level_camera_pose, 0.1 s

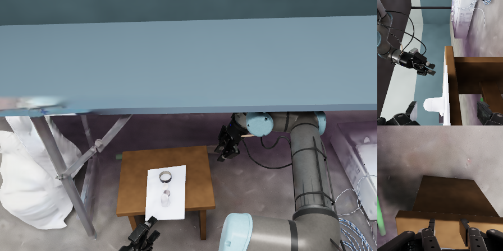R 84 888 752, -45 89 -9, 18 0 -98, 40. L -136 932 496, 59 0 81, 0 100 0, 87. Camera 1233, -2 70 72, 100 3 0
R521722438455589491518500402040 L466733374559500581500600500087

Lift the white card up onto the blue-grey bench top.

R521722438455589491518500402039 L469733378560500580500600501046
